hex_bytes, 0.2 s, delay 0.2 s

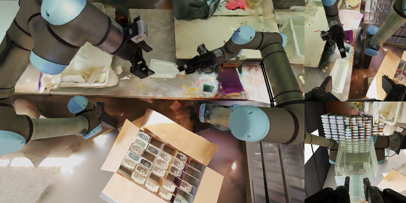R 141 655 364, -92 4 -38, 4 100 1, 27. L -5 461 290, 56 82 11, 12 5 -99, 88. Camera 1063, 0 96 30, 100 0 0

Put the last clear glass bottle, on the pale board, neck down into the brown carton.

7D97A485D932797742FF0800800800800800800000
